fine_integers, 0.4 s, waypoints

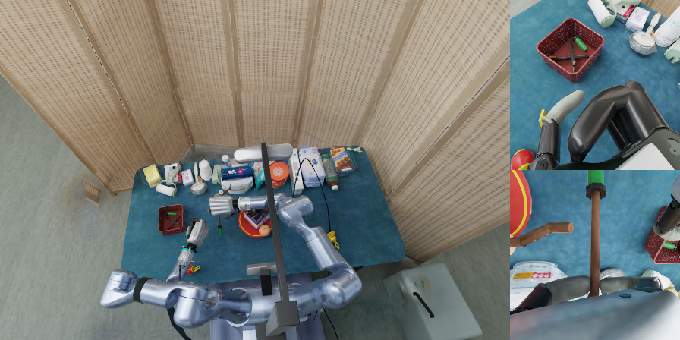R 418 178 208, 30 23 -93, -21 96 17, 7, tips -7 96 110, -23 112 142, -32 80 99, -43 85 79, -59 88 69. L 360 298 168, 57 37 -73, 64 -76 11, 27, tips 14 93 119, 34 123 143, 27 81 76, 46 85 70, 60 86 57. Camera -117 35 1324, 54 -3 -84, -8 -100 -2
41841,17792,20828,-2561,27872,2928,735,-663,9634,10956,-2276,11225,14154,-3182,7970,9936,-4301,8484,7860,-5933,8795,6854,35996,29794,16800,-25984,-10102,-10754,2679,1352,9331,11929,3401,12319,14317,2725,8098,7577,4570,8532,7002,6030,8576,5737

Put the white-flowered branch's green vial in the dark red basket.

41841,17792,20827,-2569,27862,2945,0,-669,9627,10983,-2276,11227,14155,-3182,7969,9936,-4302,8483,7861,-5936,8794,6860,31546,20492,15793,-25874,-3582,-13385,3231,1329,9377,11849,3401,12313,14316,2724,8098,7577,4570,8532,7002,6034,8574,5742
